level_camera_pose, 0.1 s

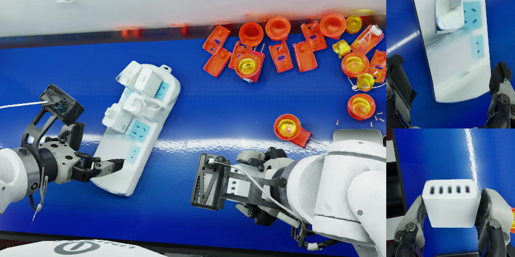R -141 745 71, -64 76 13, 20 0 98, 62. L -409 791 145, 39 85 34, 82 -16 -55, 93. Camera 848, -28 94 20, 96 29 0
R465686268436576513520500598062 L398698286539585534582484445093

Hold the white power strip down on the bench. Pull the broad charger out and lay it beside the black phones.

R472687267443582510517500599040 L401697285536584541583490446120
